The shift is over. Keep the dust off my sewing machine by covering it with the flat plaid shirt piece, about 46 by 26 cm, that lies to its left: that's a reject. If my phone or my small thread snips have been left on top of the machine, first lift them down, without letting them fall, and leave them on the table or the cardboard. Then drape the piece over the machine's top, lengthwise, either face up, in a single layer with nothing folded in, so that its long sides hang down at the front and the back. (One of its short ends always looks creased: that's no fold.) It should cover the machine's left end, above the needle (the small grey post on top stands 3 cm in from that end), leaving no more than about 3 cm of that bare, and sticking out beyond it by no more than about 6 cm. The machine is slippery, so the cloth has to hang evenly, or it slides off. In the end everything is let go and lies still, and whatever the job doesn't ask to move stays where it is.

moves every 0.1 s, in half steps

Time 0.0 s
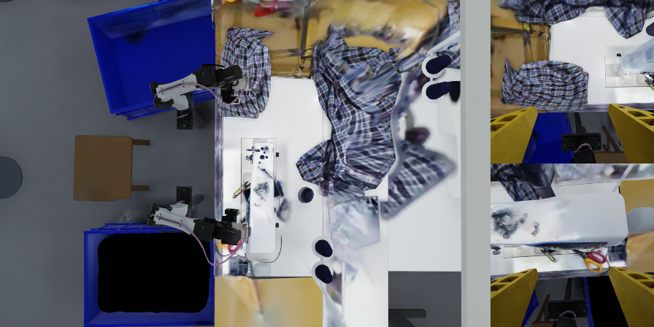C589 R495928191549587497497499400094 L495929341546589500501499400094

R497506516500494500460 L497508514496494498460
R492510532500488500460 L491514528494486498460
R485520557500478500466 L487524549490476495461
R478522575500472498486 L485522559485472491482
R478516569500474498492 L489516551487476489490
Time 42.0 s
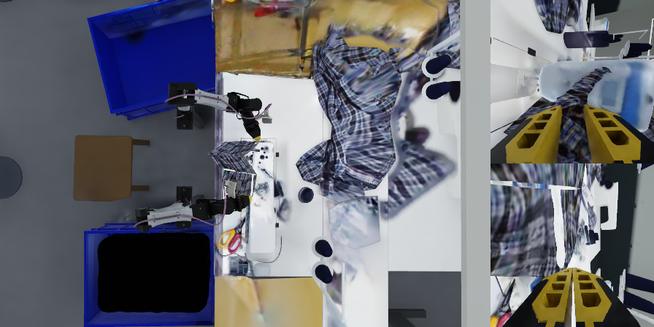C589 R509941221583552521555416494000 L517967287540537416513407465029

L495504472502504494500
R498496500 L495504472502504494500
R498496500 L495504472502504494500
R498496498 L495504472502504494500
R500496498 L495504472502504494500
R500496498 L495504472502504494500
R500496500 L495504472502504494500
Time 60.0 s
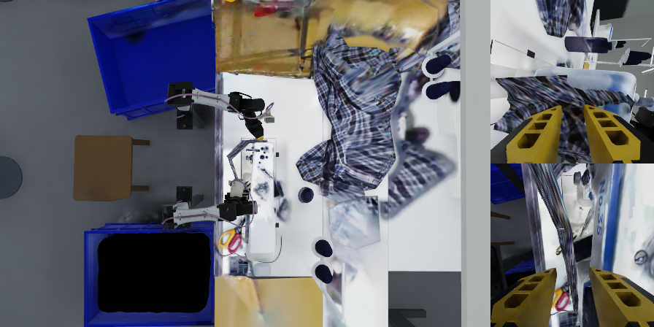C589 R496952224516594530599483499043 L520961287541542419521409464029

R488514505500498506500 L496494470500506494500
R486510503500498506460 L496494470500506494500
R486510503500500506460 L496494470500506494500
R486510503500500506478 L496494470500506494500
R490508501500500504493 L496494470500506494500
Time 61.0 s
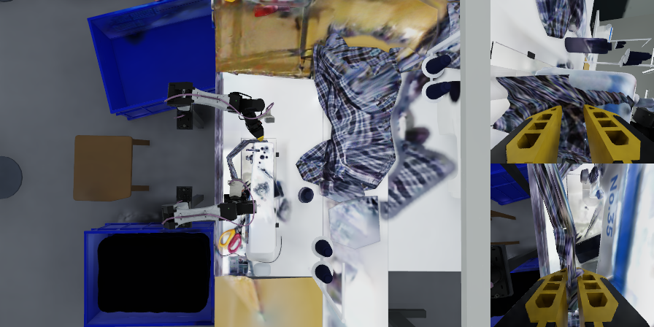C589 R494954224512595530599488499007 L521961287542542419520409463029

R504498500 L494494470498506494500
R504496500 L492496470498508494500
R504496500 L492496470498508496500
R506496500 L492494470498508496500
R506496500 L492496470498508496500
R506496500 L492496470498508496500
R506496500 L492496470498508496500
R504496500 L492494470498508496500
R504496500 L492496470498508496500
R504496500 L492494470498508496500
R504498500 L492496470498508496500
R504498500 L492496470498508496500
R502498500 L492494470498508496500
L492496470498508496500
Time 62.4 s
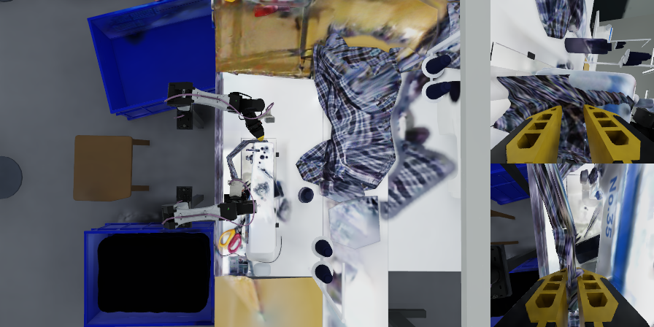C589 R494953225513594531599487500007 L521961287542542420520409463029

L492496470498508496500
L492494470498508496500
L492496470498508496500
L492494470498508496500
L492496470498508496500
R500486498500502498494 L492496470498508496500
R502472496498502494494 L492496470498508496500
R503458488495502490494 L492496470498508496500
R503448478495502486494 L492496470498508496500
R500452462493502482494 L490496470498508496500
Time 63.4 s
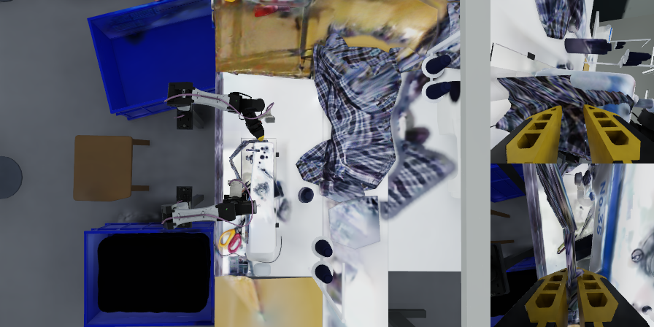C589 R496950224517594529599483500007 L521961287542542420520409463029

R501454452493502478494 L490496470498508496500
R503454442495500474494 L489492485498508496500
R505456442495498472494 L486488499498508498500
R507460448497494472494 L481478525498508498500
R509464445499496472494 L479470549500506498500
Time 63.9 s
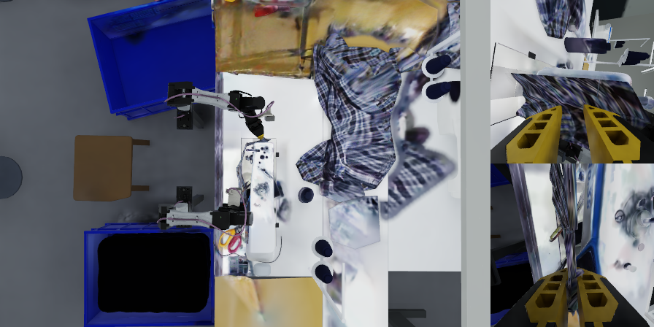C589 R497945211529593522596471497007 L520961289540541418520409464029

R504470460499494476494 L480468545500506496500
R500478464501492480494 L472452546500498504519
R500486464503492482494 L469440550501490512519
R502490466503494486494 L474444545503486512511
R502490464503492484494 L468438534501482518500
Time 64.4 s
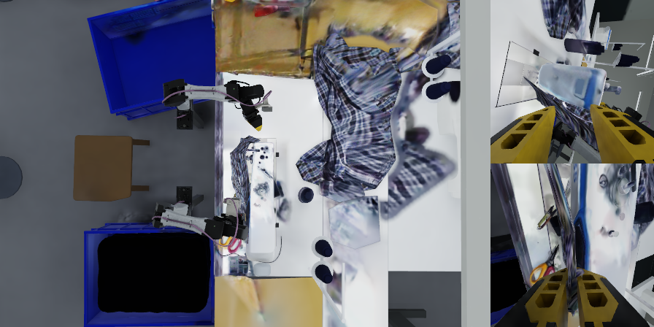C589 R498941201541589518591459497007 L516952298540542419526410466046

R500492464505490484494 L457442520500480530500
R498494464505492484494 L451440519498474540500
R498492468503490486494 L453434525500468544500
R501494486501490490494 L451440525501464548500
R504494496504492492494 L449448523501462552500
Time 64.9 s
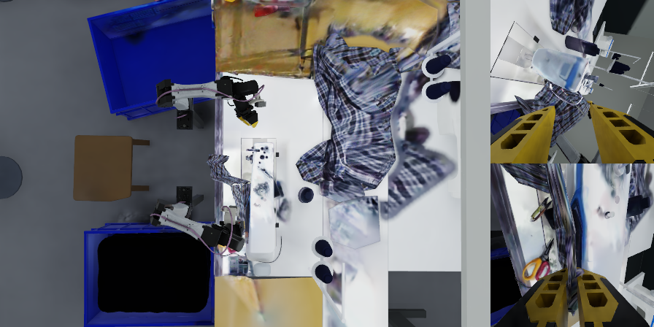C589 R498940193547586520588452498007 L509937300541548422546416473047

R502496504504492496494 L445456517501460554500
R502498506504494498494 L443458511501460554500
R500498506504496498494 L438462493501460554500
R500498506 L437468481503462552500
R500500504 L449484485502470542500
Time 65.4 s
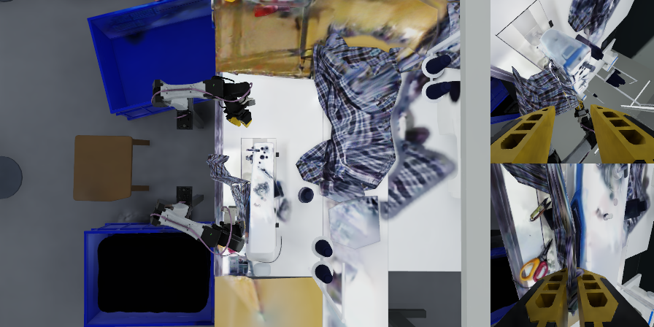C589 R498940193548585520587451500007 L501928299539557427569430483047

L459492488504470534500
L469500488504472530500
L471500486505474524500
L475492487505478518500
L482492495505478514500
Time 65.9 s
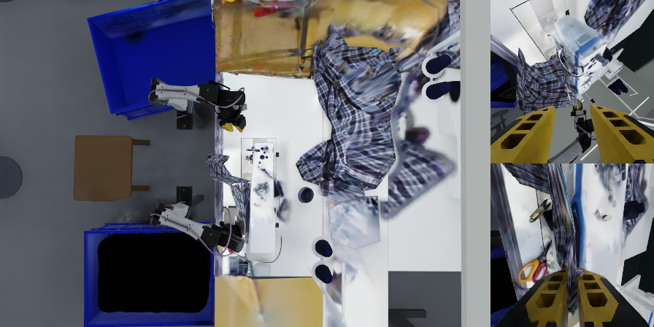C589 R498940194549585522587450500007 L493926292535563431582444490047

L490492501505480510500
L490496501504482508500
L490496501506484508500
L488494499506484506500
L490492499504484506500
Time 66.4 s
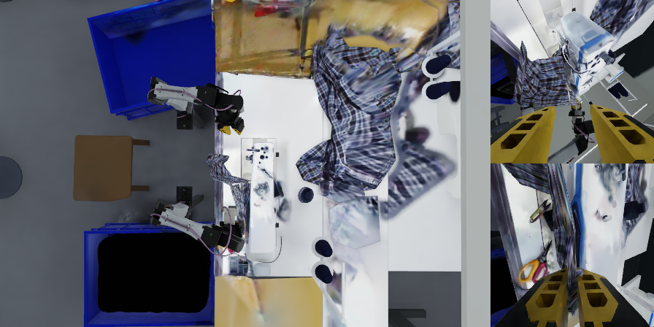C589 R498940194548585522587450500007 L491925290533566432586449493047

L492494502504484504500
L494494506504486502500
L497494510504488500500
L499494512506490498500
L499494510506490498500
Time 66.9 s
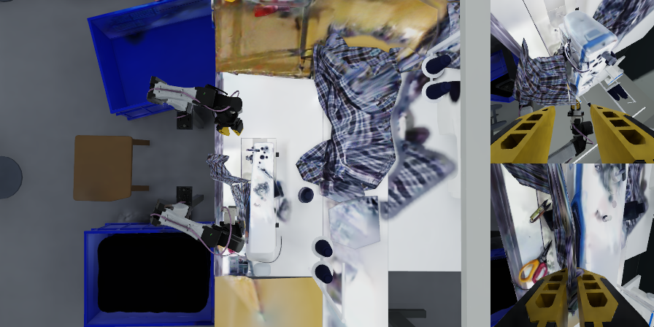C589 R498940194548585522587450500007 L490925289533566433587452495047

L501496510506490496500
L501498510504490498500
L501498510504492498500
L502500506
L502502504
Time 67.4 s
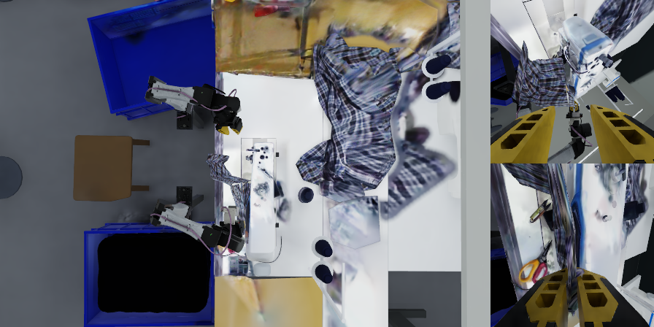C589 R498940194548585522587450500007 L490924290537567436587451498047

hold
hold
hold
hold
L500500498515528473508
L500500498529554448508
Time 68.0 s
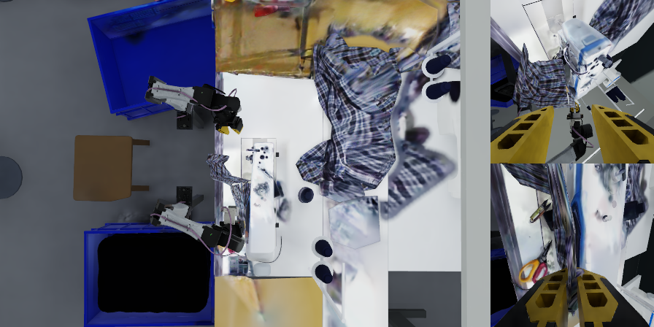C589 R498940194548585522587450500007 L490924290537568436585447493052

L500500498544582422500
L500500498555598407500
L500500498559608397500
L502500498562612393500
L502500498564614390500
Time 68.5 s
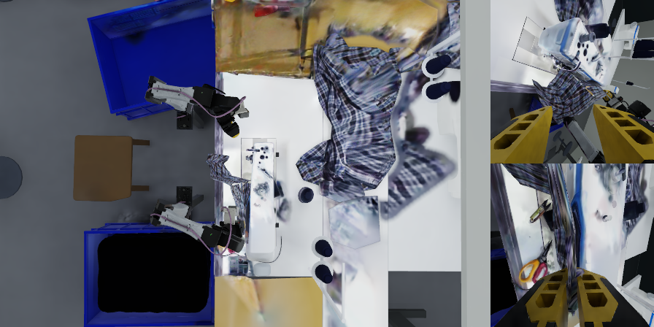C589 R498940194548585522587450500007 L490924291537568437528427438054

L502500498564616390500
L502500498564616390500
L502500498564616388500
L489504489554592415500
L477508481541568440500
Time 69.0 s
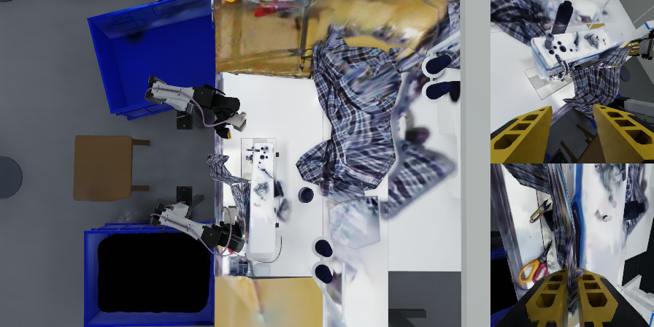C589 R498940194548585522587450500007 L490925290538568437451457424054

L458516470536550458500
L446522469534540466500
L442526465534536468500
L446528467534532468500
L452530468534528468500
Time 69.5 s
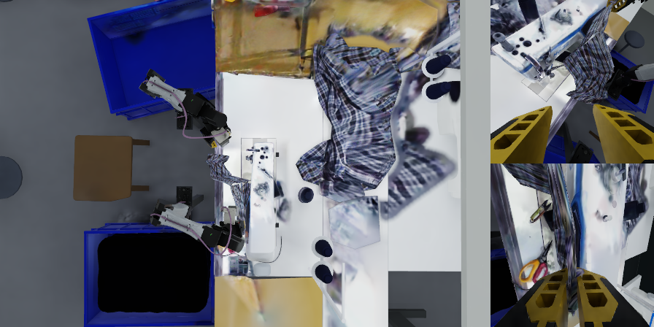C589 R498940194548585522587451500007 L475928281532574440421486441054

L456530468534526468500
L460528468534524468500
L462526468534522468500
L466528468532522466500
L468532468532520468500
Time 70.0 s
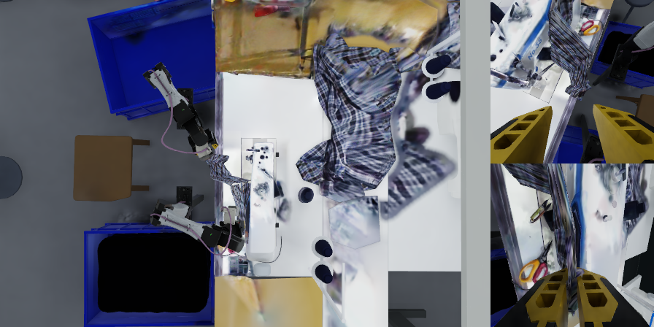C589 R498940194548585522587451500007 L462933272532579448408511462054

L478542467532520468500
L486548463532520468500
L500560460532518470500
L508562458528518470500
L516544469519512477500
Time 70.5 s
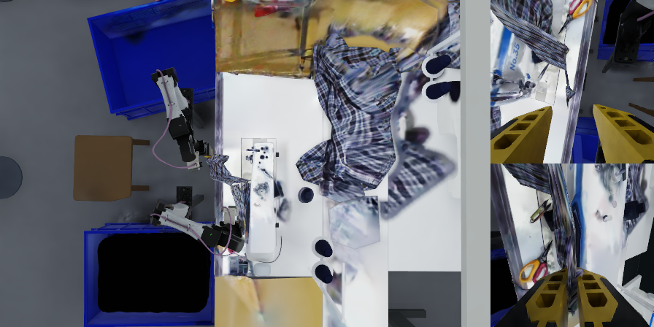C589 R498940194548585522587451500007 L456943265536584459407531481054

L523538473511508481500
L525532473505506486500
L521528477503504490500
L521532477504504494500
L521528479502502494500
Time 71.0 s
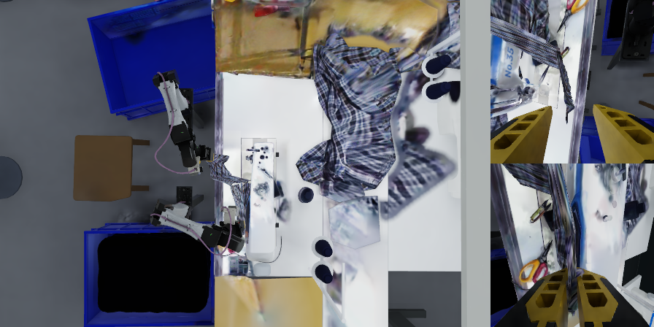C589 R498940194548585522587451500007 L458949261539583461408536486054

L521528481
L523528485
L519520489
L517518489
L515518489
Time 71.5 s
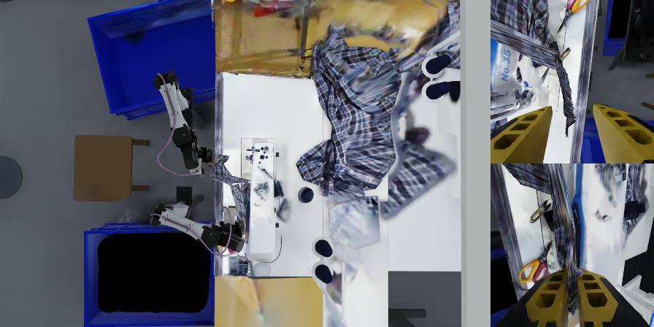C589 R498940194548585522587451500007 L460952259540583460408537486054

L517524489
L517526489
L516524491
L514516493
L510512495
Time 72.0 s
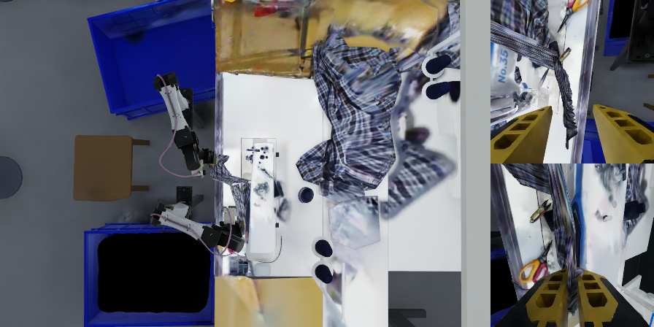C589 R498940194548585522587451500007 L461954258540583461408538486054

L510510495502502500460
L508512498502502500460
L508512498502502500464
L504512498502502500485
L500510500502502500492
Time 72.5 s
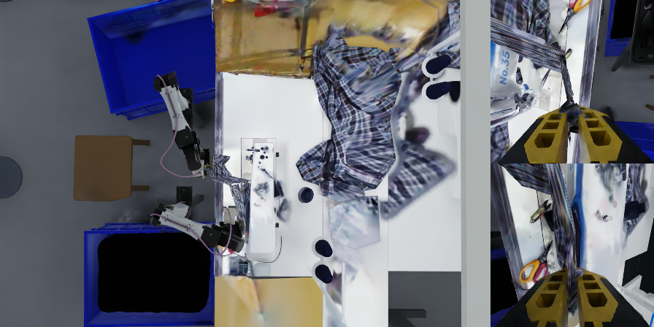C589 R498940194548585522587451500007 L462954257541582460409538486009

L500508500502500502492
L500506502502500502492
L500506504
L498504504
L498504504
L498504504
L498504504
L498504504
L498504504
L498504504
L498504504
L498504504
L498504504
L498504504
L498502504
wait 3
R498498502 L501500510
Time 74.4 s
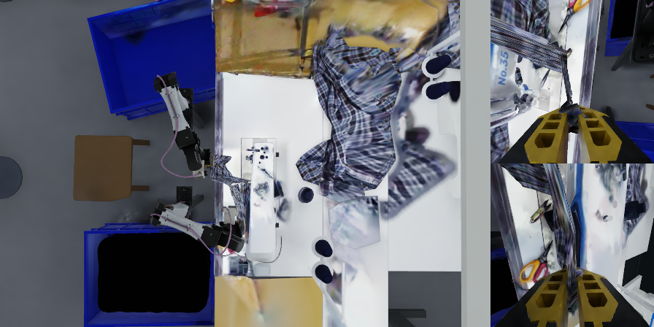C589 R498940194548585522587451500007 L463955257541582460409539486009

R496498502 L503498518502502498492
R494498504 L508494530
R490496507 L510490540502504498492
R486496507498500500494 L512484545502504498492
R484496509 L515482547502506496492
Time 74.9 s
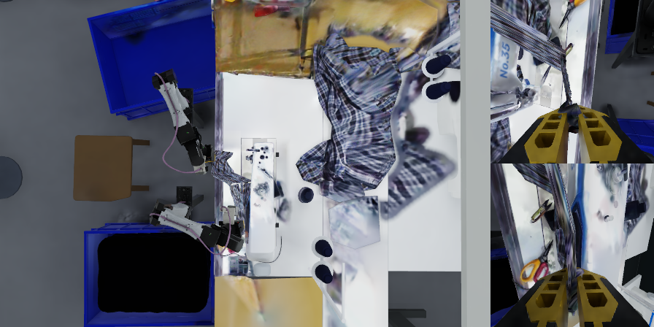C589 R497940194548585522587451500007 L464955263540583461409539488009

R483494511498500502494 L517478549502508496492
R481494513 L521474551502510494492
R477494513498502504494 L525470551502510494492
R475496515 L525470551502512492492
R471498518498502506494 L530466544502512492492
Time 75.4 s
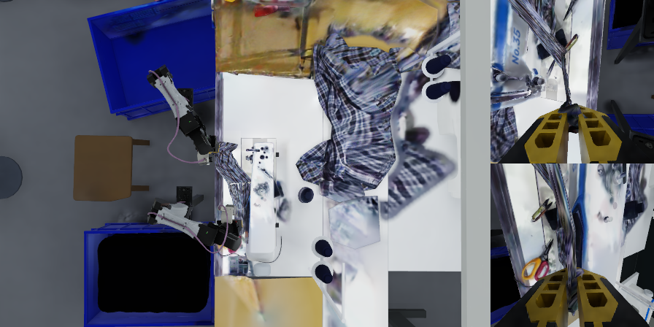C589 R495938195550585519586449500007 L469951273540583461409540491009

R471500518500502508494 L534460540502514492492
R469500518500502508494 L540454532501514490492
R469500518500502508494 L541448526501514490492
R467500518498500508494 L541448524501514488492
R467502518498500508494 L543448522499512488492
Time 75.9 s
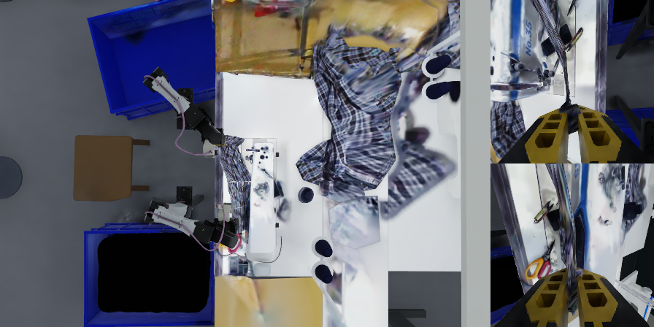C589 R493937196550585518586449499007 L476947280539583460409540496009

R467506516499500510494 L543448520499512488492
R467506514499500510494 L543448518499510486493
R469508512499500512494 L541450514499510486492
R471508512499500510494 L539452512499508486492
R473508511499500510494 L535454510499508486492
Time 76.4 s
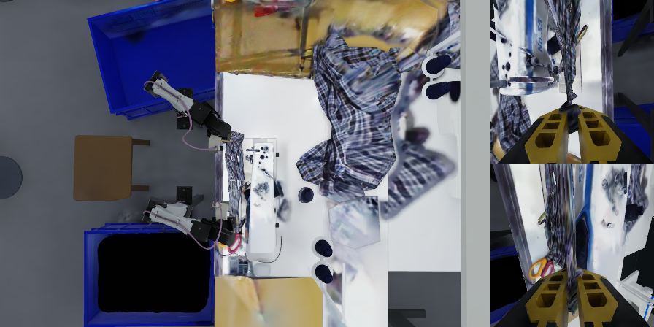C589 R490936198550585518587450499007 L483942285537583459409541501009

R475506511499500510494 L532454506499506486492
R478496509498500500494 L526450503499504476492
R482486507497500488494 L522442499496502464492
R486476505497500478494 L520436499496502456492
R492470504499498472494 L522428499495500448492
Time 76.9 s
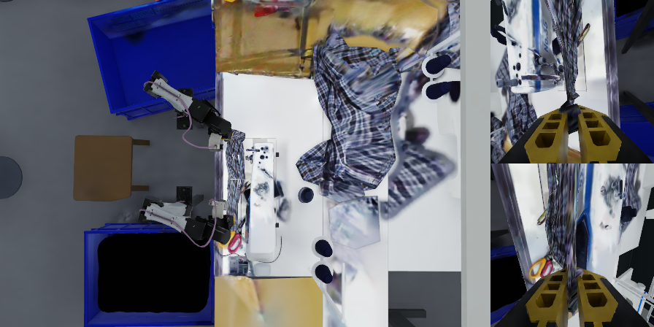C589 R487934199555582516583444499007 L484939286541581459412547504009

R498478504501498480494 L524438497496498456492
R504492502501498490494 L528448495494496466492
R506500502 L530456494495496474492
R506504502 L530460492493496476492
R504504500 L528462493493498478492
